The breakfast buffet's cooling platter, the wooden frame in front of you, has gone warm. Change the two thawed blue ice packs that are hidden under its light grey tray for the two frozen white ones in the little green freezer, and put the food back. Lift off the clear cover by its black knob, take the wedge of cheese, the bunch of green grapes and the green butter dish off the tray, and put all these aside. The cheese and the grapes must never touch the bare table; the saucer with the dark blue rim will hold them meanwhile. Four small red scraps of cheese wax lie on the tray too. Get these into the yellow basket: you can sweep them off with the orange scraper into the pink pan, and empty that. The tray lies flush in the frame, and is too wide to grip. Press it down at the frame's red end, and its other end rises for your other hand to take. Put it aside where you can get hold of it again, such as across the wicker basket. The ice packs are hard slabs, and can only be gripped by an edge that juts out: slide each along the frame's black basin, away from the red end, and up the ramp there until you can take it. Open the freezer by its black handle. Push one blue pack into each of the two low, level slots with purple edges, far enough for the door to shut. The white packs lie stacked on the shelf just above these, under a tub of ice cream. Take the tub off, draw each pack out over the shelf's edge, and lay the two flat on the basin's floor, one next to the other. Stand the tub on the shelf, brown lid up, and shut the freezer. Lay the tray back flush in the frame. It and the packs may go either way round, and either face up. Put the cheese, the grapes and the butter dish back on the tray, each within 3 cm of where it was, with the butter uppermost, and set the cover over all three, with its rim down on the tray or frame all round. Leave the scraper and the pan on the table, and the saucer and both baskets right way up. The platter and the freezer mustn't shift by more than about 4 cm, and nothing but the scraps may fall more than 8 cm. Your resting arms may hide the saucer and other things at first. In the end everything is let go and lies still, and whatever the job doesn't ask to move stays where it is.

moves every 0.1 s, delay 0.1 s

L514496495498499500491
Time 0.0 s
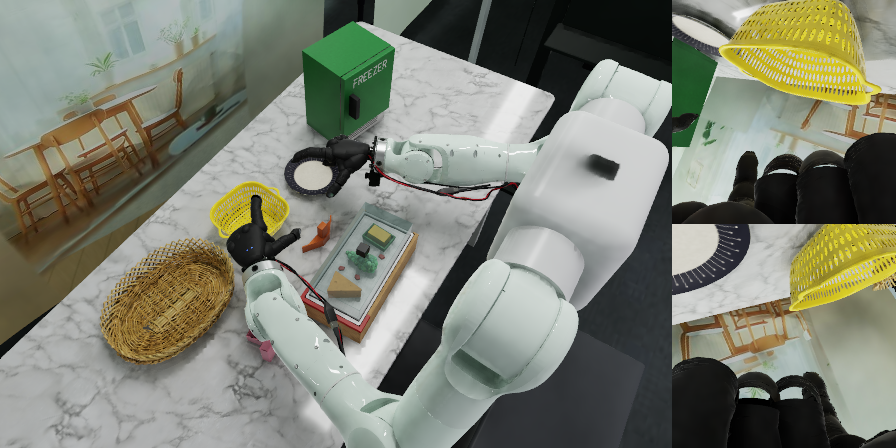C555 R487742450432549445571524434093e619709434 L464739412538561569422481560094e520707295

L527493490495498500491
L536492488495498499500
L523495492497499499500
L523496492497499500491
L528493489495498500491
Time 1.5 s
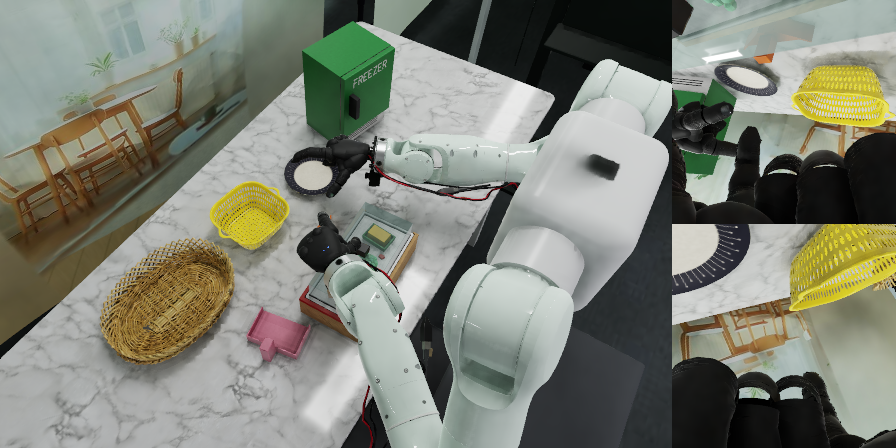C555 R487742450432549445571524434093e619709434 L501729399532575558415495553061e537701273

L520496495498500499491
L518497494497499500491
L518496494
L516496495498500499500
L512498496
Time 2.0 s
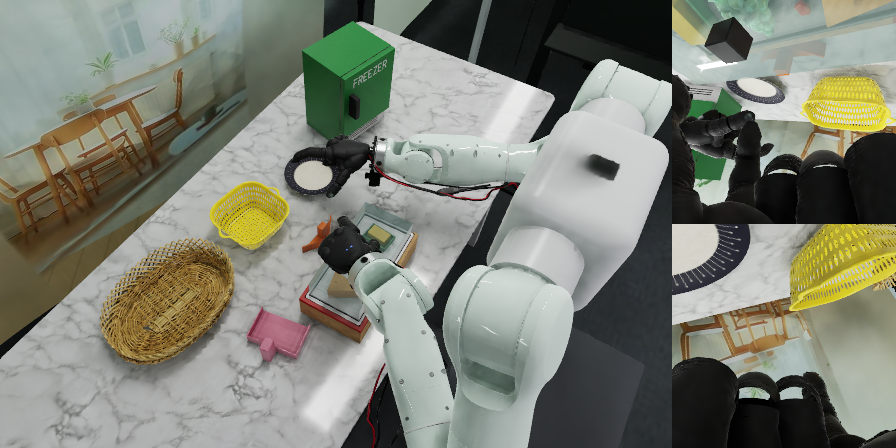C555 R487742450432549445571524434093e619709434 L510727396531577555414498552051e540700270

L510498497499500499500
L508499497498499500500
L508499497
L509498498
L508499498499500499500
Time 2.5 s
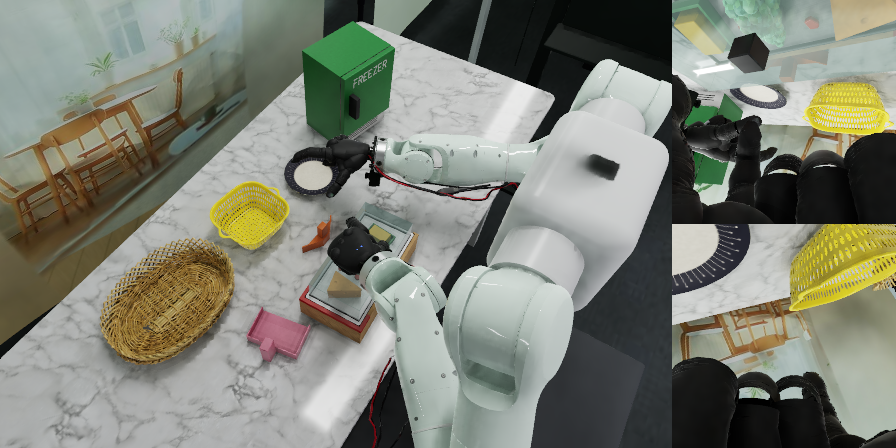C555 R487742450432549445571524434093e619709434 L514726395531579554414499551051e541699269

L505500498
L503500499
hold
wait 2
R509496502505495498500 L497510506
R518492504509489497500 L494521513
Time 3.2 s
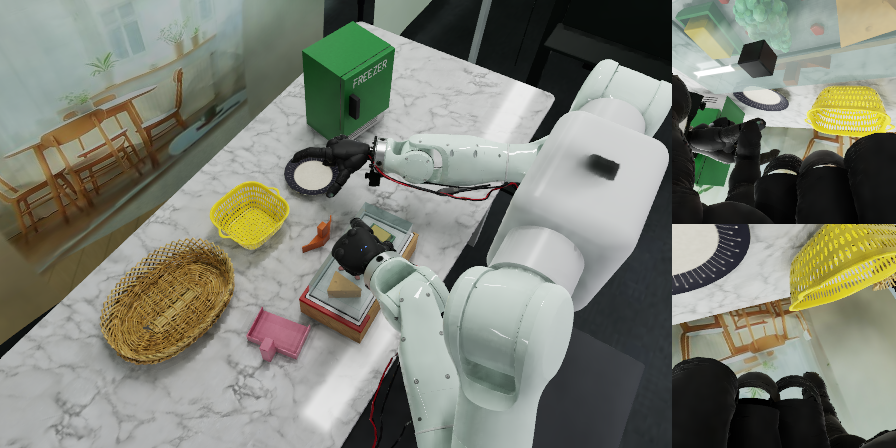C555 R487742450433550445572524435093e619708435 L515726394531579553414500551051e542699269

R522490506511487496495 L494526512
R522490507512487496495 L496526508
R522490506512487497495 L498519504
R523492507512487496500 L499513502
R523493508512487496500 L499505501500500500460
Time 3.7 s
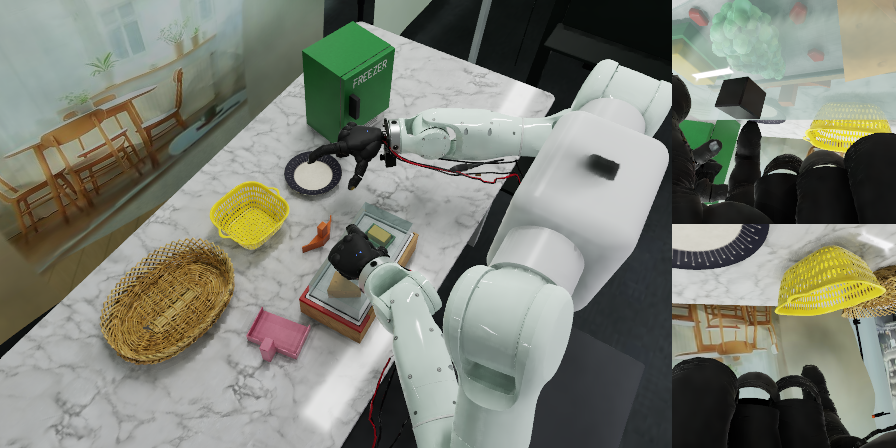C555 R498738452450565442586530459086e627700445 L514737398531579553414500551051e543702273

R522492508512487497500 L500502501500500500460
R522493509512488497495 L500500501500500500476
R522493509512488496495 L500500500500500500484
R522494509511487496500 L500500500500500500484
R522494509511487497500 L500500501500500500484
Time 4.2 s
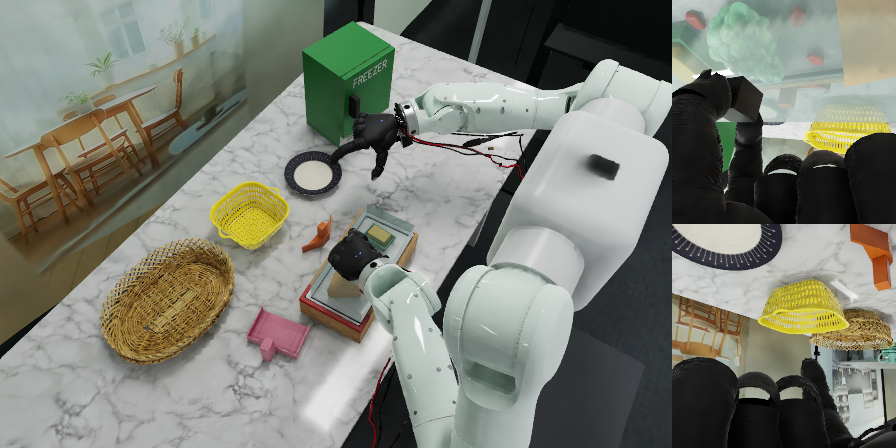C555 R510735455468579447595529487080e633690454 L514738398531579553414500551020e543702273

R520495509511489497494 L500489501
R517496508509490497494 L500479500
R513496506507492498500 L498474502
R507497504504496499500 L497483502
R506498502503497499500 L498487501
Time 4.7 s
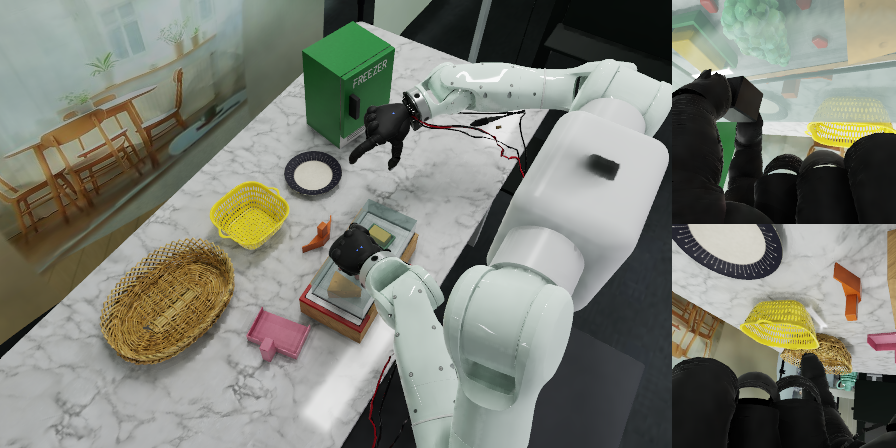C555 R519734459481588456597525508074e635683459 L514732398532579552414501551020e542702273

R506498502504496499500 L498487501
R506498503504496499500 L498486501
R505497503503496499500 L498487501
R505498502503497499500 L498489501
R505499502503498500500 L498490501
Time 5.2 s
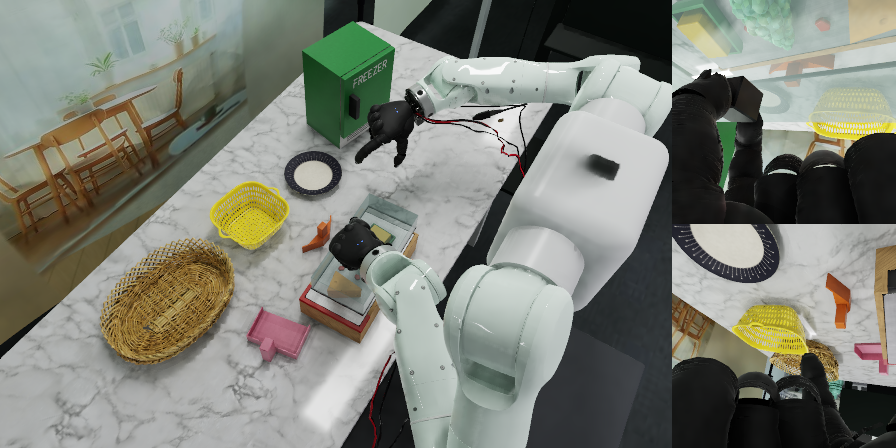C555 R522733460486590460596522515074e636680461 L514727398532579552414501551020e541702273

R505499501502497500500 L498490501
R505499502502497499500e501489506 L498490501
R502499503e500491506 L497492501
L497495501
L498497501
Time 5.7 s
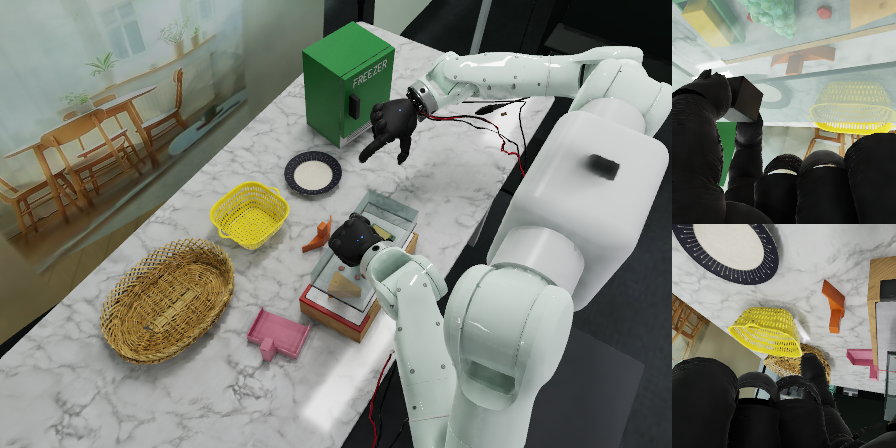C555 R523733460488592462596521520074e637677462 L514724398532579552414501551019e540702274

L499498501
L499498501
L499498501
L499498501
L499498501
L499498501
L499498501
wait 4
L490500489
L479500479
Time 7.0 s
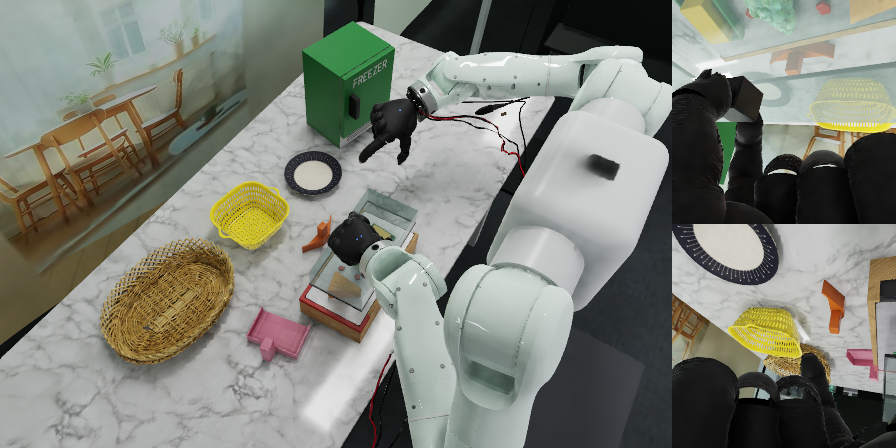C555 R523733460488592462596521520074e637677462 L513723398532579553414500551019e540701273

L473502472
L473502471
L473502471
L473502471
Re500494503 L474504469
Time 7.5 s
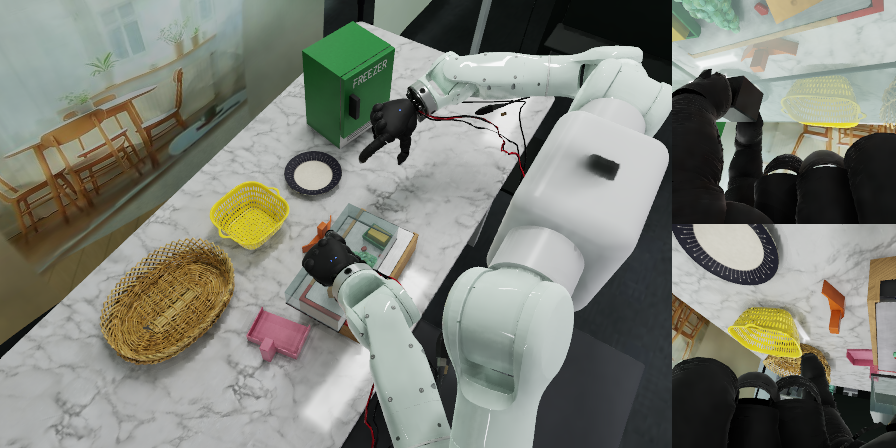C555 R523733460488592462596521520074e637676462 L501723386532578554414500551019e538692262

Re500493504 L475505468
L476505468
L477505467
L478506466
L479507465
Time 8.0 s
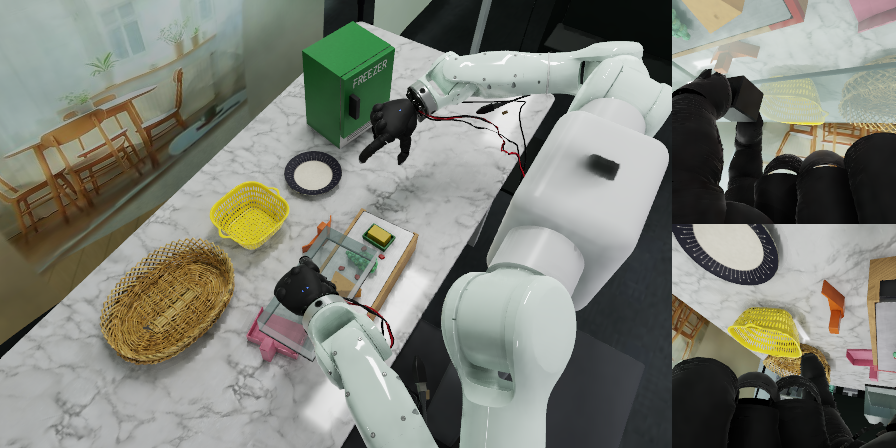C555 R523733460488592462596521520074e636675463 L489723371531578554414499551019e540681254

L481507465
L482506464
L482506464
R499500488503496502500 L483507464
R498501477506492503500 L484508464
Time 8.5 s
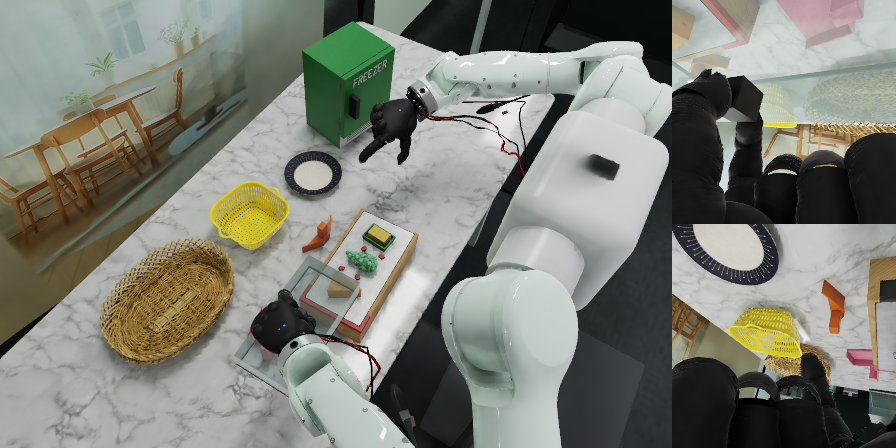C555 R523733460488592463596521521074e636675463 L480725355531579553414499552019e546675250

R498501469506490503500 L484509463
R497501469506490503494 L485510463
R496501468506490504494 L486510463
R496501469506490504500 L487510464
R496500469506490504500 L488512464
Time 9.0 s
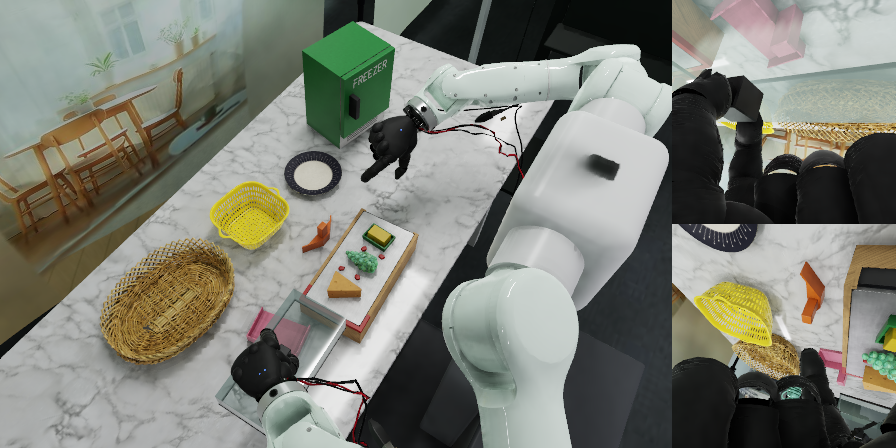C555 R522733447488596473589522539067e636677463 L474729338531579553414499552019e550672249

R496499469506490504500 L490514464
R496499469505490504500 L490514464
R495500469506490504500 L491515464
R496500469506490504500 L491515464
R496499469506490504500 L492515464
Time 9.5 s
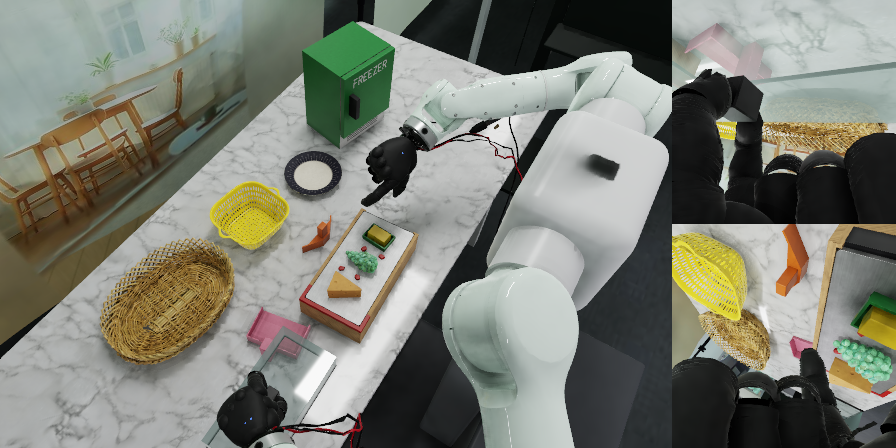C555 R520734433485597483580522556067e633680462 L469736321532579553414500552019e551672249

R496500469506490503495 L491515464
R496500469506490503495 L491515465
R496499469506490504500 L491515466
R496499468506489504500 L492519469e482495498
R496499469506490504500 L493520474e479494498
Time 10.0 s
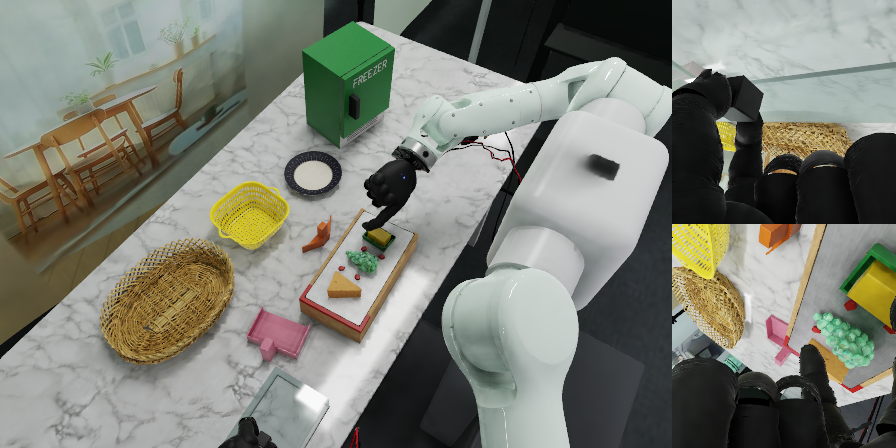C555 R519735419481598492567519572063e629685460 L465743304531579553414499551019e549673249

R496499472505491504500 L497521478
R498499481503494502500e491501502 L498514486
R498499484503495502500e491499503 L498508495e486494499
R498500487504495502500 L499507499e485491498
R499499485503495502500 L502510498
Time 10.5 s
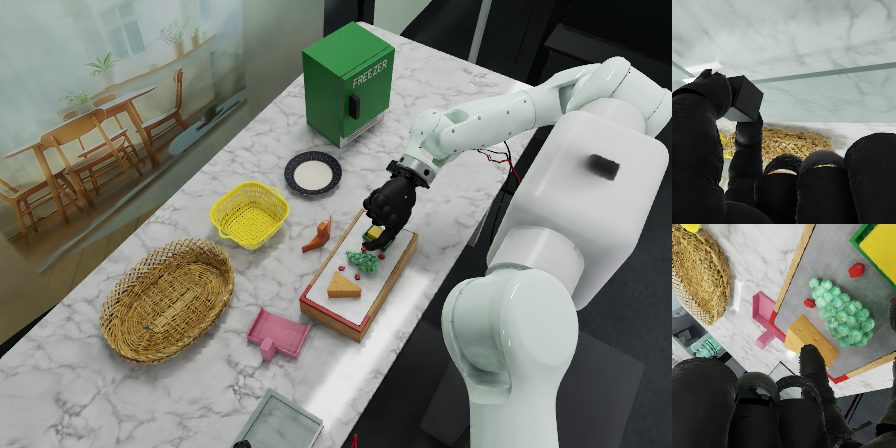C555 R517735409477597498557515581063e624687460 L464750297530579554414499551019e542672249

R499499488502496501500 L502509497
R499499489502497501500 L499505499
R498499491502497502500 L498504499e487492499
R498499490501497501500 L499504499e485490498
R498499491501497501500 L502506498
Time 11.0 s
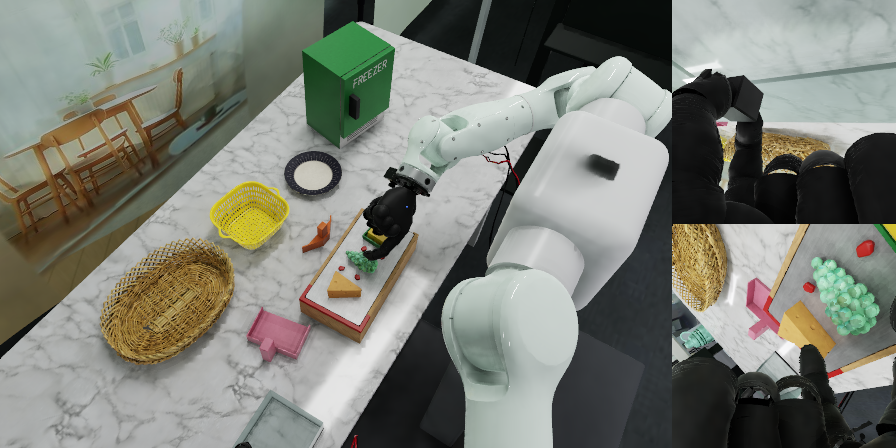C555 R517735404475597500552513585063e622688460 L463753297530579554414499551019e538670249

R499499493502498501500e494497504 L502506498
R500500495e496496504 L499502498
Le494497500
Le495496500
L501501498
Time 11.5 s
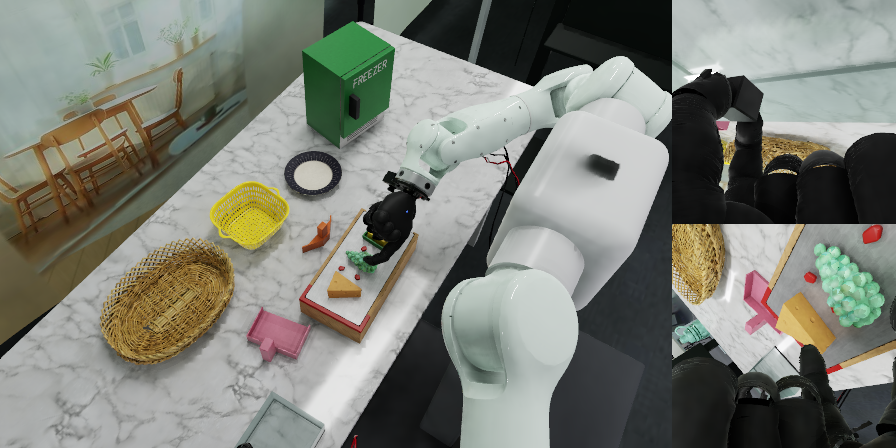C555 R517735401475597501550512586063e619688460 L464754297531579553414499551019e536668249

L501501498
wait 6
R493510498500496500500 L500500499500501499523
R487521495499493500500 L500500499500501499523
R489527496499496500500 L499500500500500500516
R493528498 L499499502
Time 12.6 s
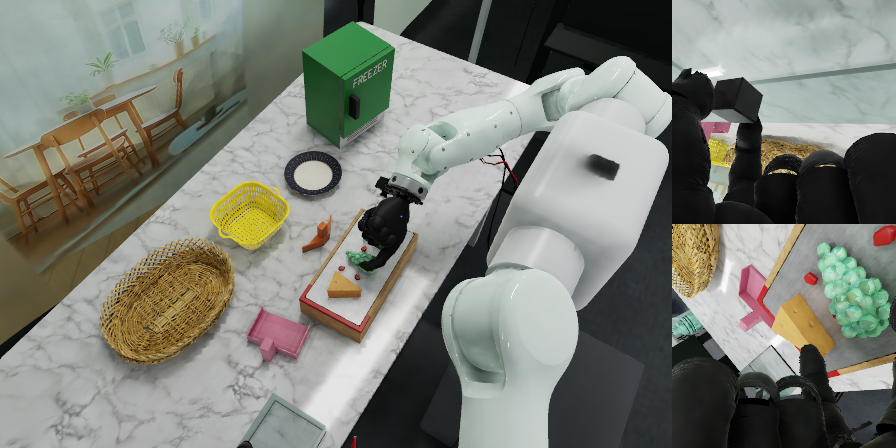C555 R513740400474596499544513589063e616690460 L464755296532579552414501552034e535667248

R498520499 L500485506e497482495
R501512499 L502471509e503472491
R501507500 L506467510
R501505499500500499460 L510476518499502500510
R501503499500500499460 L513483527499502501510
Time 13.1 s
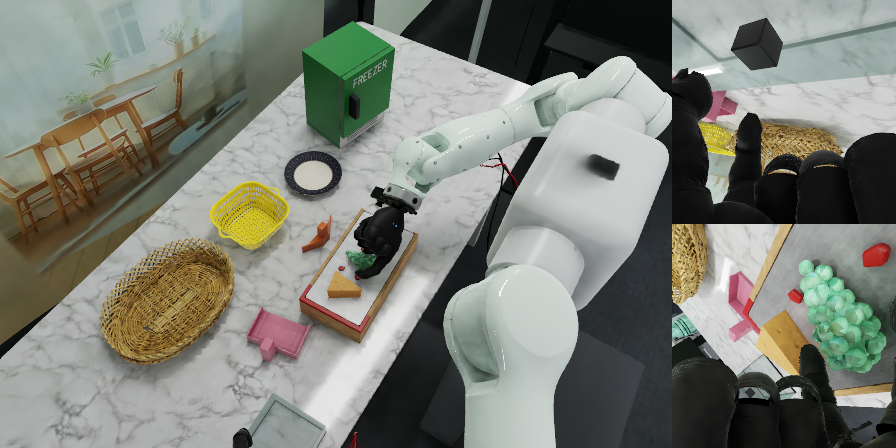C555 R512747400474596499544513589050e614692458 L465745300532579553414500551038e537660246

R501501499500500499479 L514485533499503501505e522505499
R501501500500500500484 L509490521e519511501
R500501500500500500484 L505490523501501502508
R501501499499500500484 L509490529500501502508
L513488536500502501500
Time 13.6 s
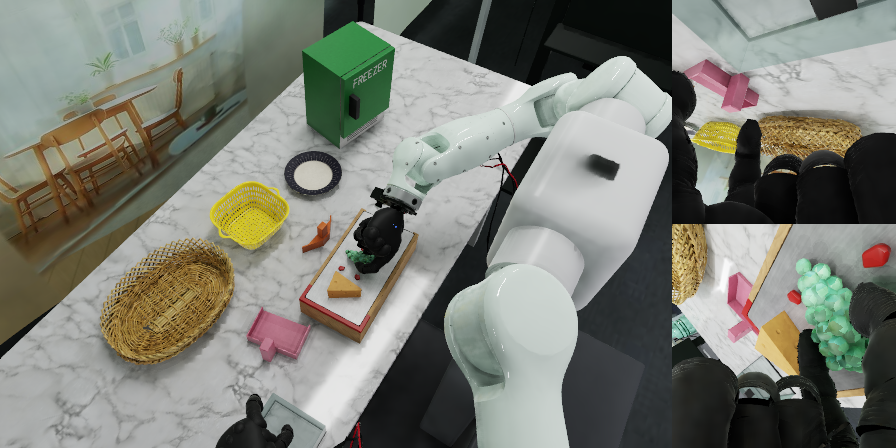C555 R512747400474596500544513589034e614692458 L470740312532581550416501554049e544661245

R501502500 L509493522e511510502
R501502501 L509494522500502501508e511513503
L509493530500501502508
L513491537500502501505
L509494523
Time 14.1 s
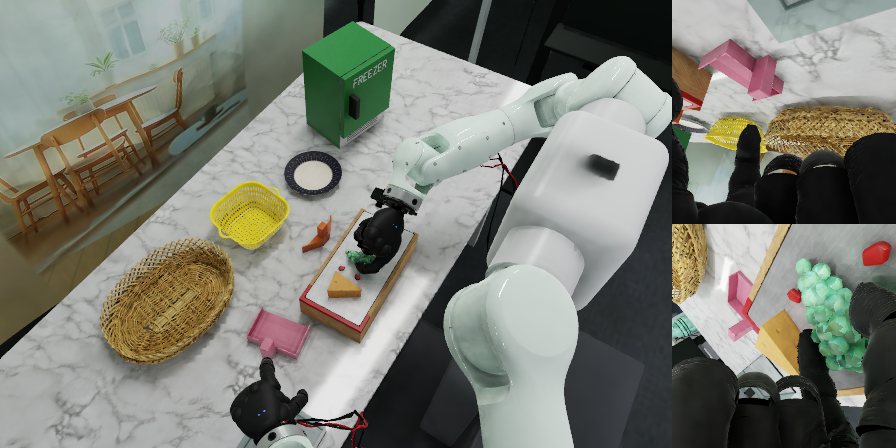C555 R512747400473596499544513589034e614692458 L475737326532582548417500555057e547664246

R501488500 L509495524500502501508
R501474500 L510496530499502501508
R498467500 L513494535499503501500e495510503
R497477501 L509496524e498509503
R498490501 L506495520501502501508
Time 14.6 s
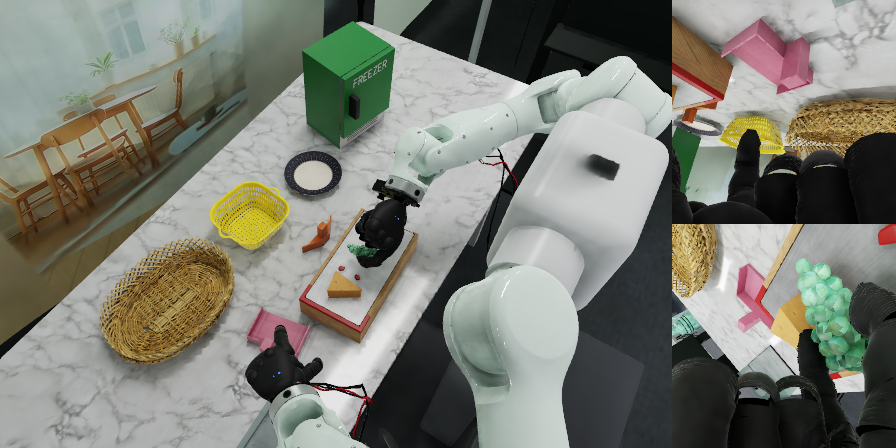C555 R513739399475597499544513589034e614690459 L480735339533583545418501557065e546666247

R499497501e497494505 L506497518500502501508
R499498501e496494506 L506497518
L505497515
L504497513
L503498510
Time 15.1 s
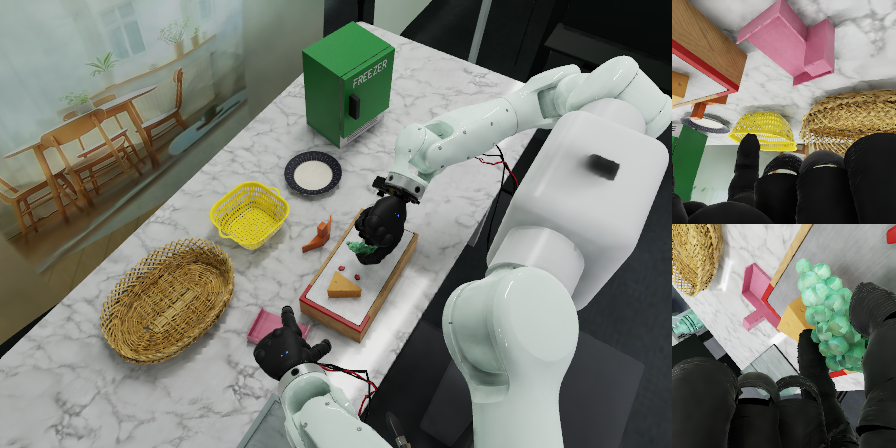C555 R513738400474597499544513589034e614689461 L483735347533583545419501559071e543668247

L503498509499501501500
L503498508
L503497509
L502498509
L501498506
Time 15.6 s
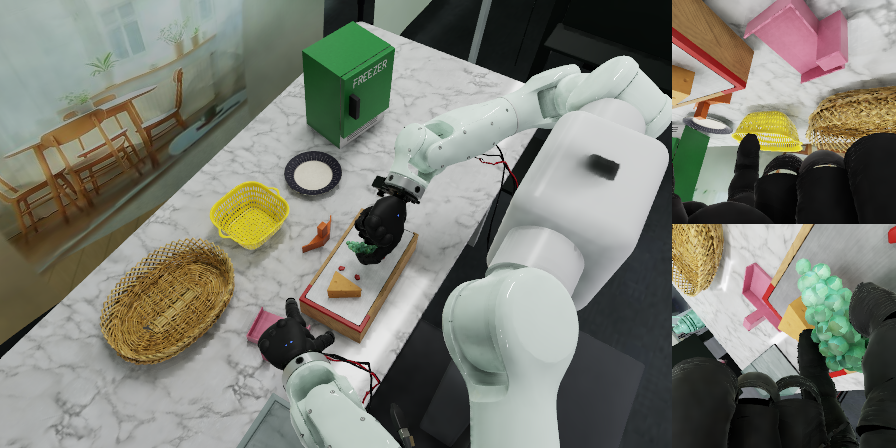C555 R512738400474597499544513589034e614688461 L484734350533584544419501559071e542668248

Re497497503 L501498503
Re497497503
hold
hold
hold
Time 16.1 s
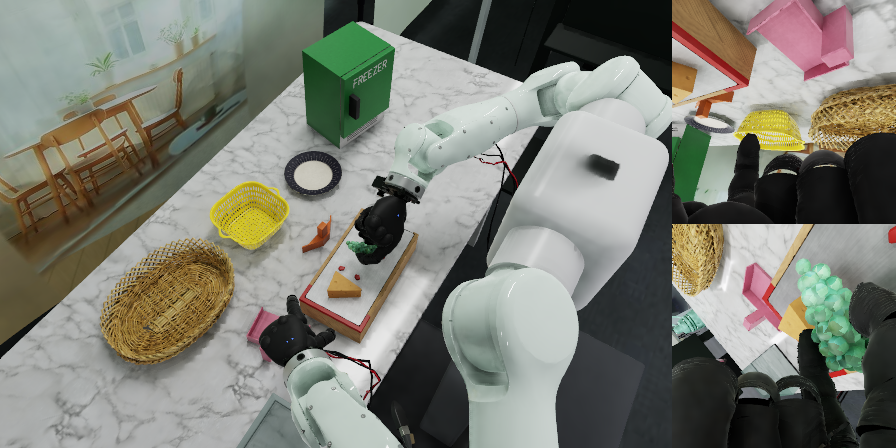C555 R512738400474597499544513589034e614688462 L485734351533584544419501559071e541669248

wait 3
R494500514500505499490
R488500528500511499490
R486500531501513500490
R487501529501513500490
R486501531500513500490
R487501530500512500490
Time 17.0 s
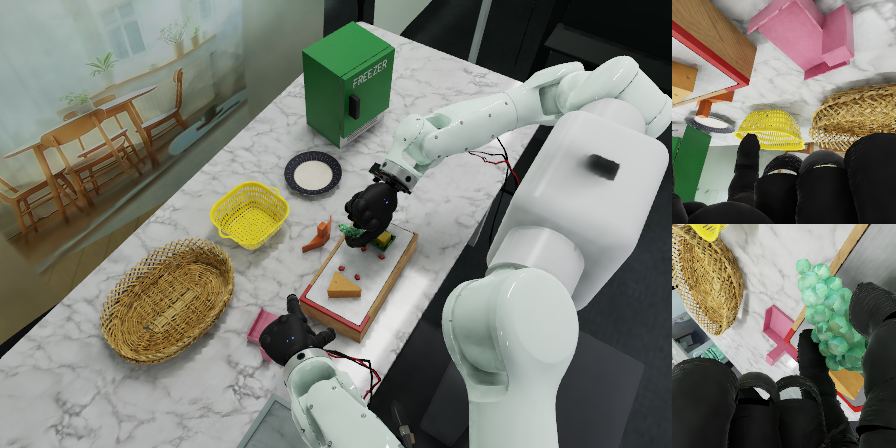C555 R507737412475597504560512579034e615687462 L485734351533584544419500559071e541669248

R487501531500513500490
R486501532500514500490
R487501529500512500490
R486500528500512500490
R485500531500513500490
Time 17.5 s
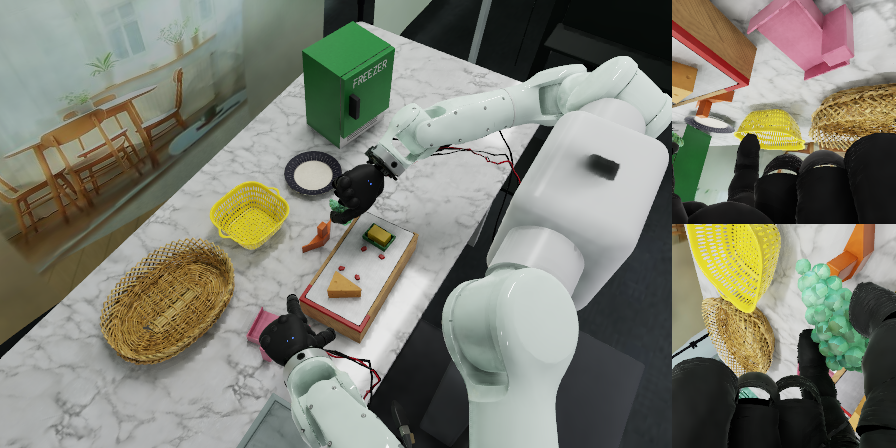C555 R500738427476597510576512564034e615688461 L485734351533584544419500559071e541669248

R487500528500512500490
R487500528500513500490
R485500530499514500490
R487501526499512500490
R488501524500511500490 L508502512500501501500
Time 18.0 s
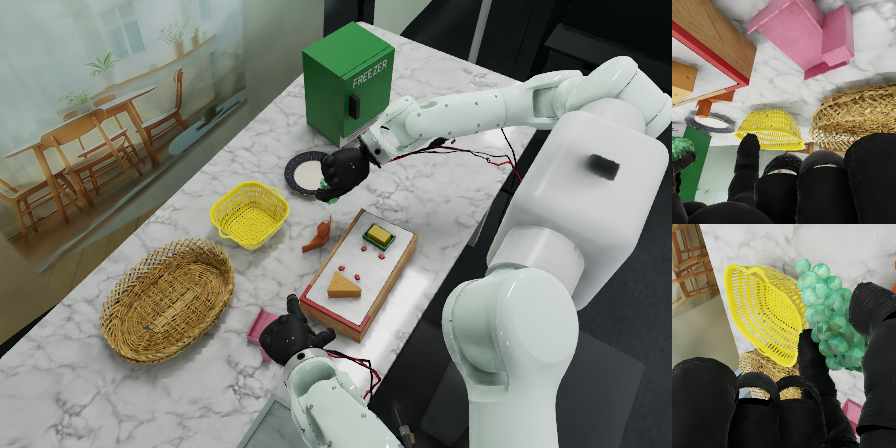C555 R493738442480597515589512544034e613690460 L485734351533584544419500559071e541669248

R487501524500512500490 L517503525
R486501525500512501490 L523502532499502500500
R485504527500512501490 L523502532
R484506530500513500490 L523502532500502501500
R484506531500512500490 L523502532
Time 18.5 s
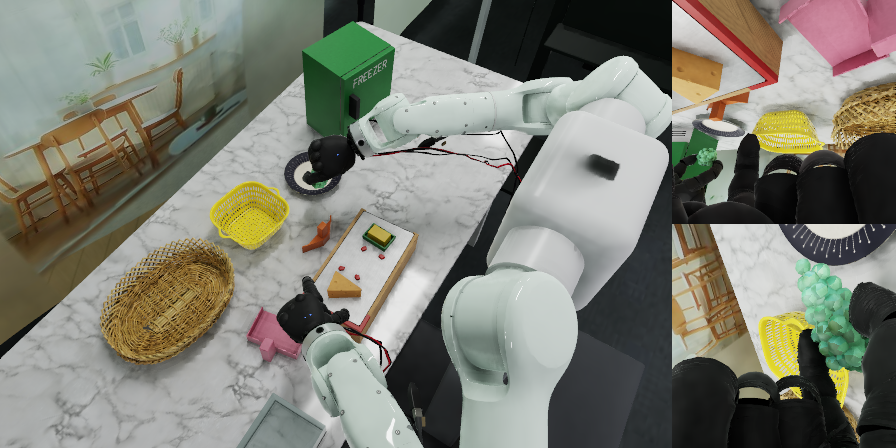C555 R487740455483597519596512525034e608693458 L492736363531585542420500560071e537674251

R484507529500512500490 L523502532500502500505
R485510529500513500490 L523502533500502500505
R484511526499513500490 L523501533500502500500
R486513524500512500490 L523501533
R488514521500511500490 L522501533500501500500
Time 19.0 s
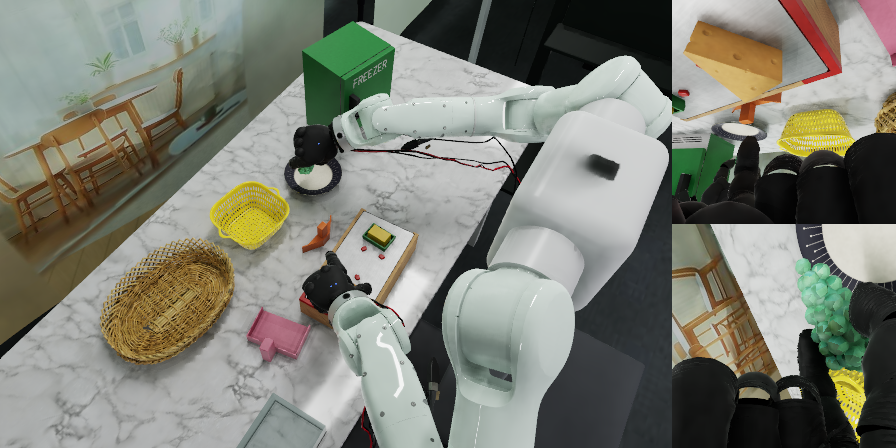C555 R479744469488597522599512503034e599695454 L503737378531587539421500561075e535686259

R490516518499511500490 L522502532
R493521512500506500490 L523502532500501501500
R496525507 L523503532
R499526504 L522502530500502500500
R499517501 L514502519
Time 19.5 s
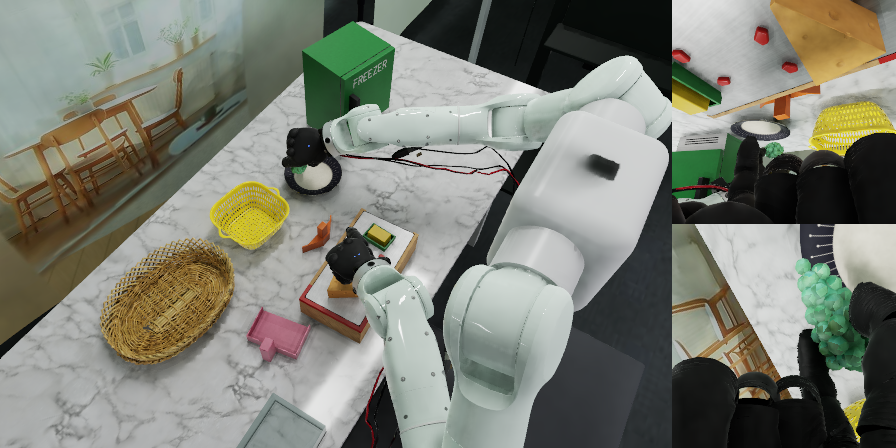C555 R476754476490597524599512492034e592697451 L513739394529588538422499562075e538699271

R499511500 L511502516
R499509499 L511503515
R500509499 L512502515
R500507499 L509502511499501500500
R500506499 L507502509
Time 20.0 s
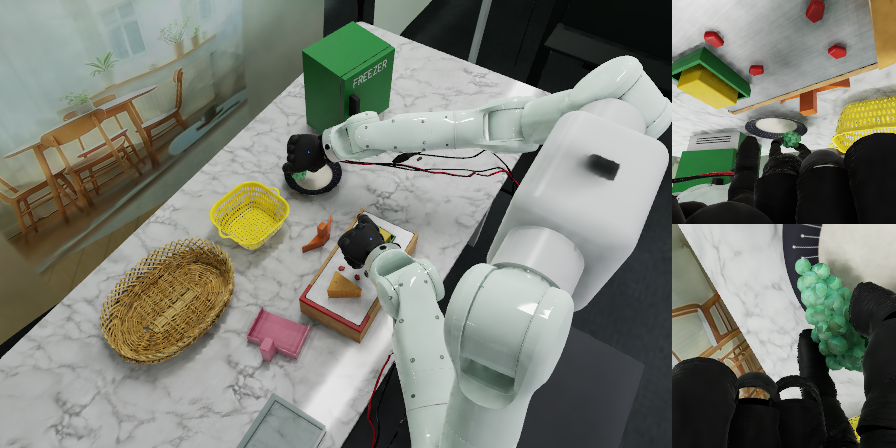C555 R476759477491597524599512491034e591697449 L519739402529588537422499563075e539705279

R499506498 L506502508
R499505498 L506502507
R499504498 L505502506
R500504499 L505502506
R500504499 L505502505
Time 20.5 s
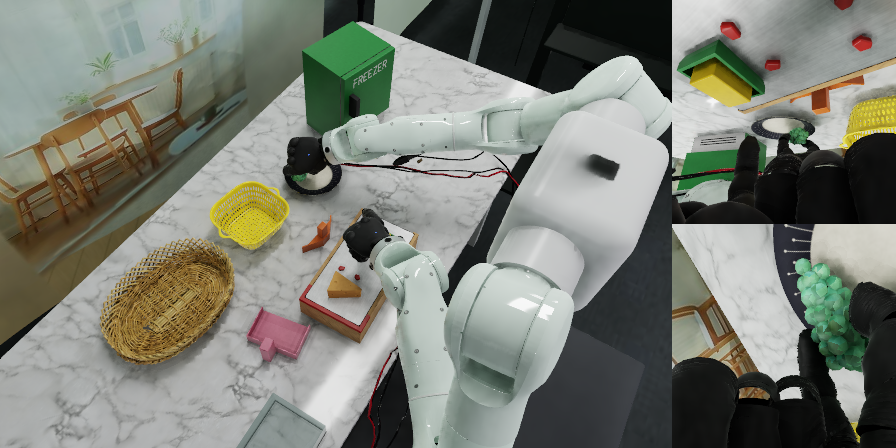C555 R476761476491597524599512491034e590698449 L521740405529588537423499563075e540707282

R500503499 L504502503
R499502498 L502501501
R499501498
hold
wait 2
R499500499500500500519 L498511508499499500500
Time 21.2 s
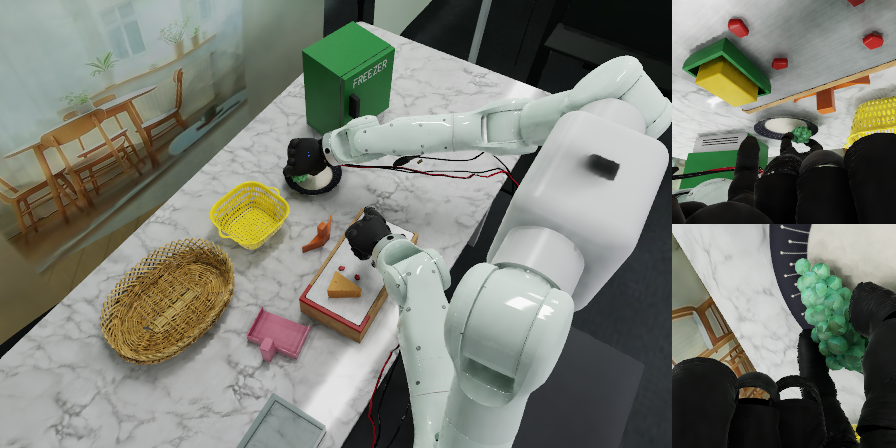C555 R476762476491597524599512491034e590698448 L522740406530588537423499564075e541708284

R499500499500500500519 L496521517499498500500
R500500500500500500511 L496527516
L498528510500499500500
R502486498 L500521504
R503471497 L501513501
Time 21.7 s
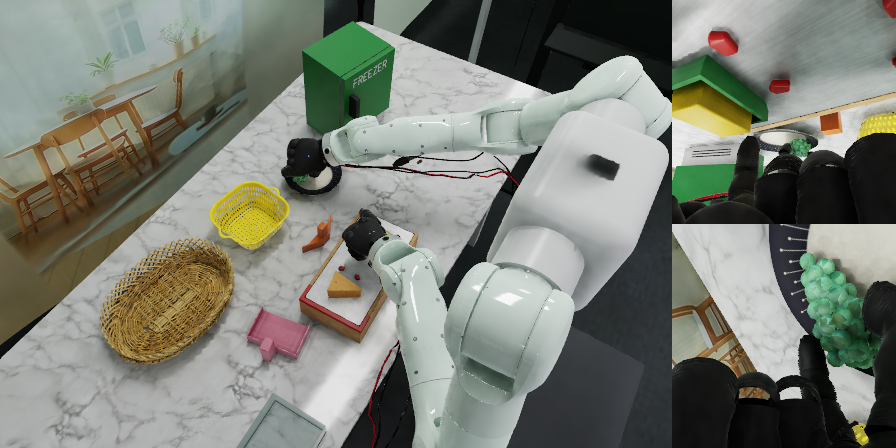C555 R476761476491597524599511491045e590698449 L520750412528589537421500562075e542711290

R503464497 L501508500
R511470490499495501500 L501505500500500499468
R518476483499490501500 L501502500500500499468
R522481483500489501500 L500501499500500500489
R522482480499490501505 L501501499499500500489
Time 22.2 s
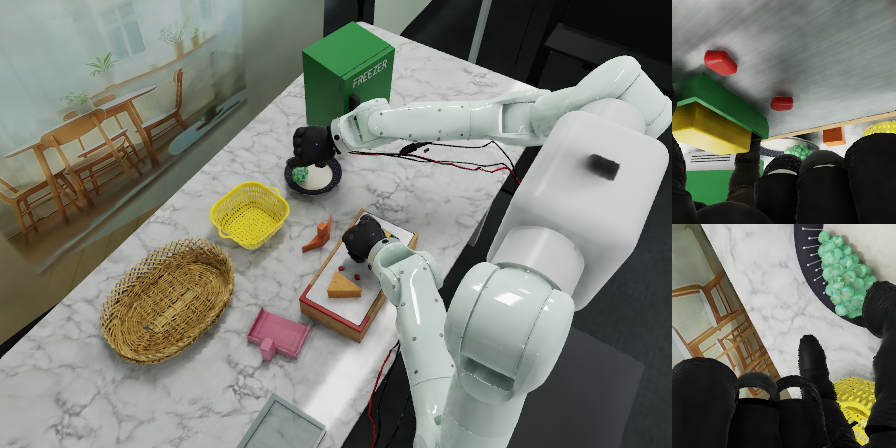C555 R481747471488597522599512500046e600696454 L520753412529588537421500562059e543711290

R523483479499490500505 L501501499499500500489
R523483479500490500500 L501502499
R523483479500490501500
R523483479499489501500
R521485482499490500500
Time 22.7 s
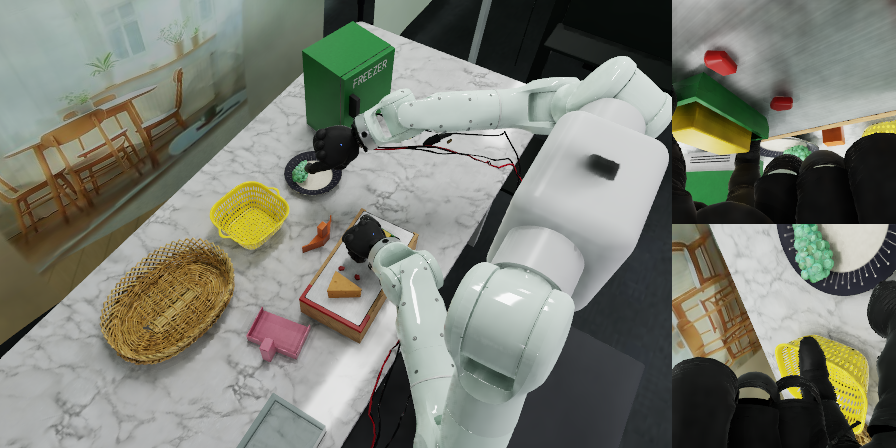C555 R492738460483597518597513518049e612692458 L520753412528589537421500561059e543711290

R514490489500494500500
R506496495 L501493499
R502499499 L500487499
L499483501
L498485501
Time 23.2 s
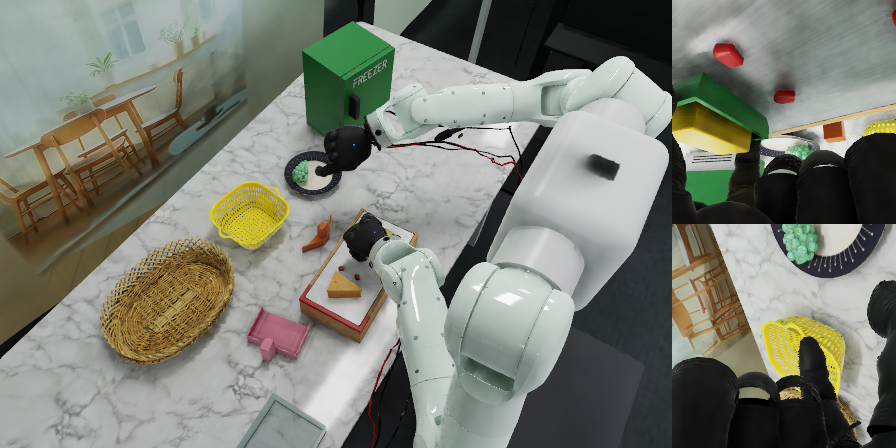C555 R496735456482597516596514526049e618689460 L521750412529589535421501562059e543711290

L498487501
L498489501
L498489501
L498489500
L498489501
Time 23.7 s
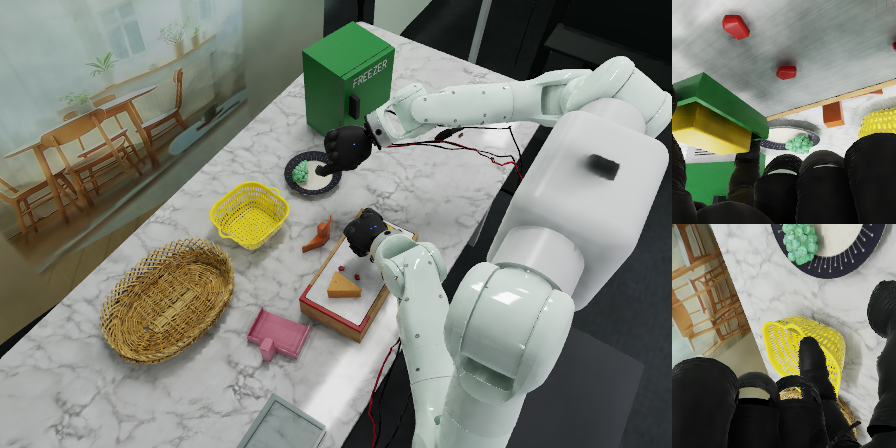C555 R496735456482597516596513526049e618689460 L521746412529589535421501562059e542711290

L497492501
L498494501
L498496501
L498497500
L498497500
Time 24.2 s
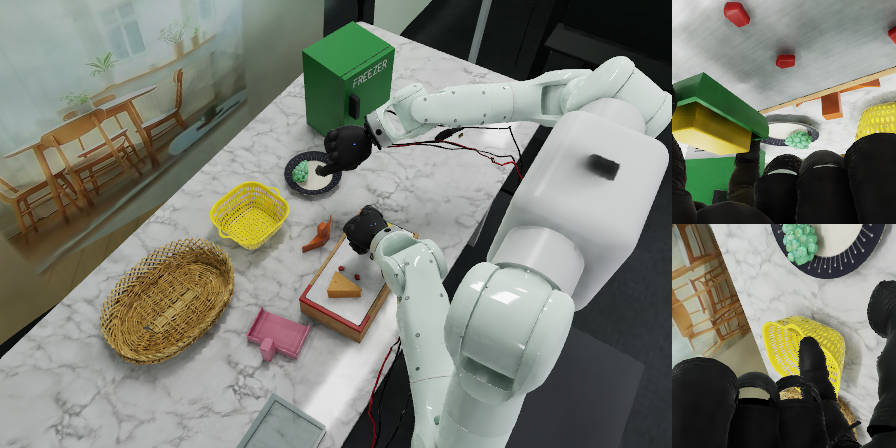C555 R496735456482597516596513526049e618689460 L521744412529589536421501562059e542711290

L499498501
L499498501
L499498500
L499498501
L499498501
L499498501
L499498501
L499498501
L499498500
L499498500
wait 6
L487498495
L473497490501502500490
L472497491
L470497490
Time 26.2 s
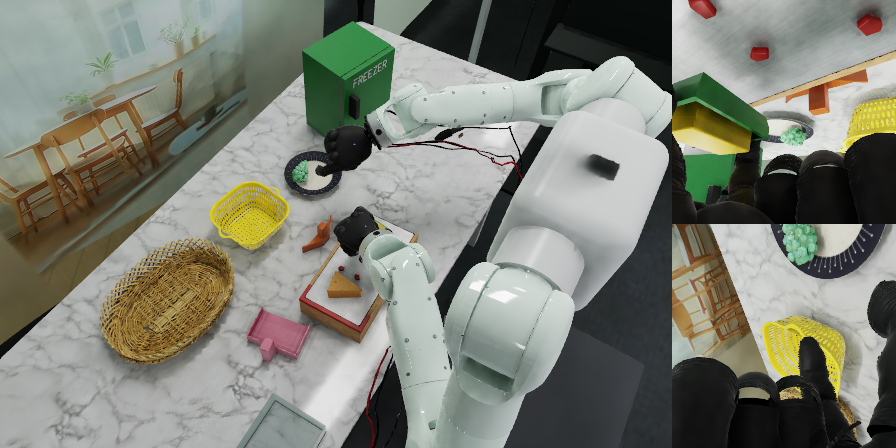C555 R496735456482597516596513526049e618689460 L515742410530588536422500563059e539710288

L468497488500501500490
L471497490
R504499486500495500500 L472498490499501501490
R508499471500489500500 L472498490
R509500469500488500500 L470498490500500501490
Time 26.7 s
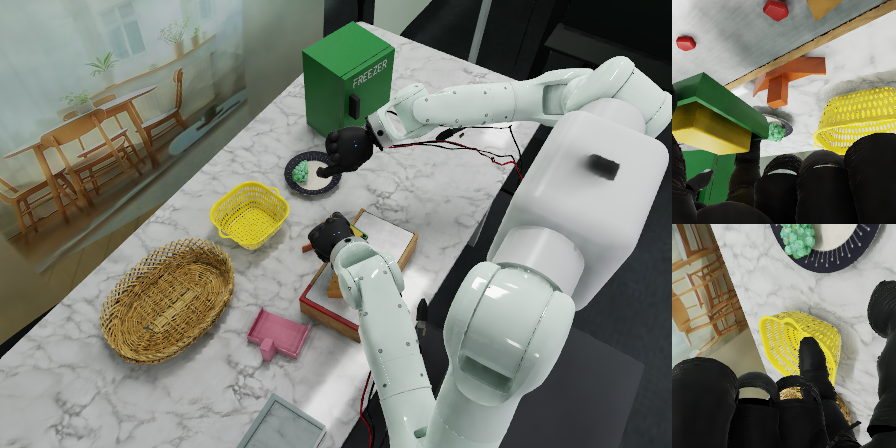C555 R497734452481597515594514530049e619688460 L502741405531588536424501565059e533707285

R510500469500488500500 L471499490500501501490
R510499467500487500500 L469501489
R509499469500488500500 L469501490500501501490
R508499469500488500500 L470505492
R508500466500487500500 L469509492499501500490
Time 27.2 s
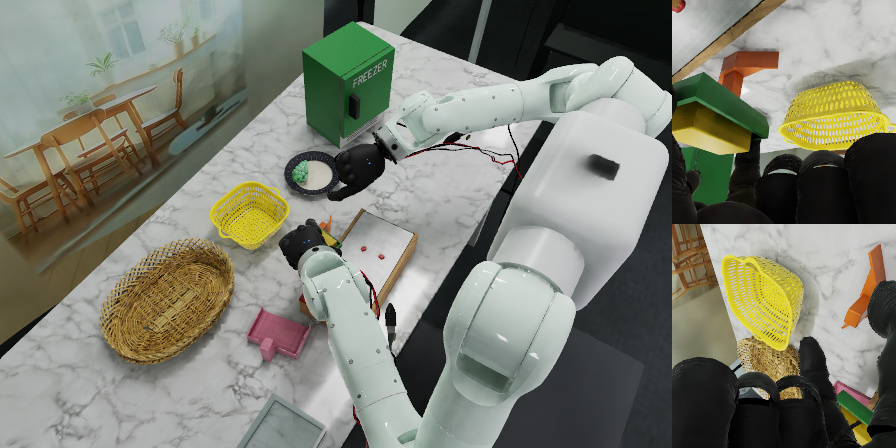C555 R502734437478597511585514550049e621687461 L488741400532588535426500567059e527705283

R506500469500488500500 L472509492
R504500469500488500500 L473513494500501501490
R503499465500487500500 L473518496
R502499467500488500500 L476519496499501500490
R501500468500488501500 L479520498
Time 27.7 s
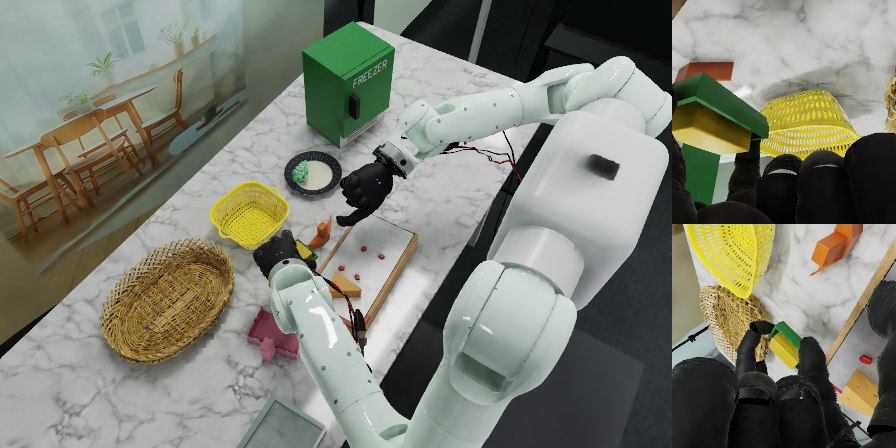C555 R505734421476597506572513568049e618687461 L475747397533588534428500569059e523704285

R500501465500487501500 L479523500500501499490
R500502468500488500500 L482523499500502499490
R498502468500488500500 L487524499
R497503468500488500500 L492527500
R497503469499489500500 L496527500
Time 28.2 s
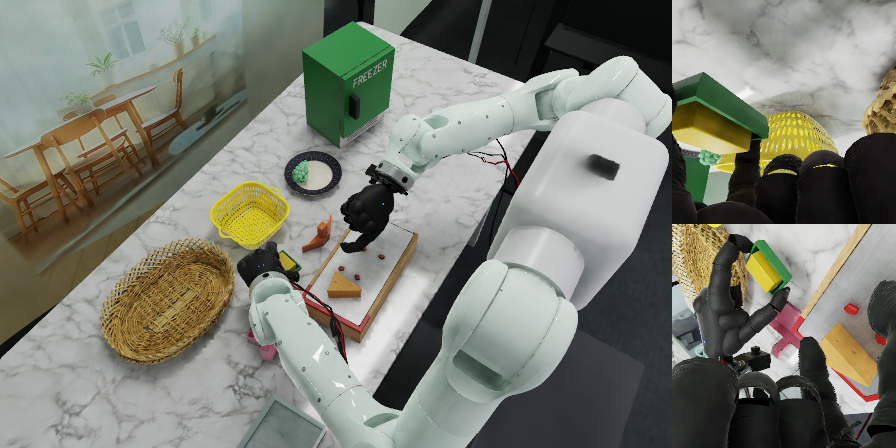C555 R505734404475597501556514582049e612690460 L467758397534588534430499571059e519704289

R498502482500494500500 L498516500
R498501486500495500500 L499510500
R498502485500494500500e486497502 L500508501
R498502484500494500500e486496503 L501509501
R498502488501495500500 L501507501
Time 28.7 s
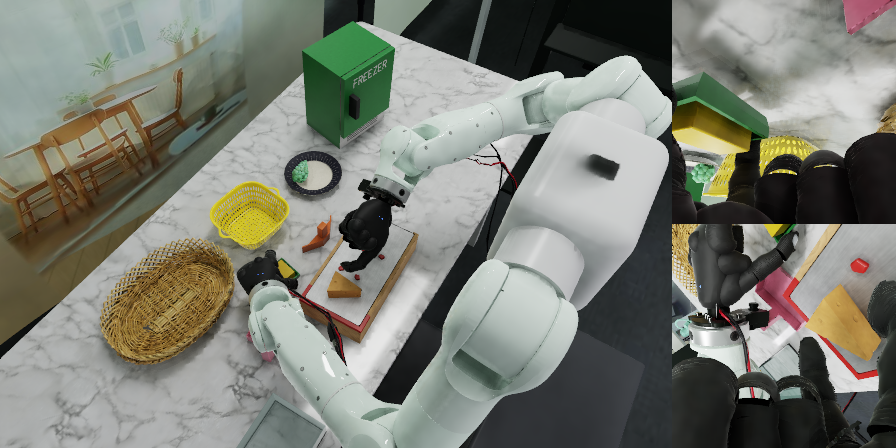C555 R505735395475597497546514588049e605691459 L466765397534588534430500571059e519705292

R498501490500496500500 L500506500
R499501491500497500500 L500505500
R499501492500497500500 L500505501
R499501492500497500500 L501505501
R498501492501497501500e490495503 L501505501
